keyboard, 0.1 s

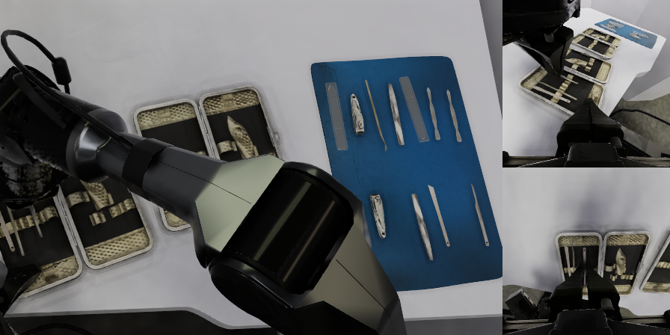R -59 816 253, -1 100 -1, 91 2 40, 3. L -53 834 166, 60 60 53, 72 -11 -68, 0. Camera 851, 21 92 34, 97 -22 0

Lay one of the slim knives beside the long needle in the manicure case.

R> x3
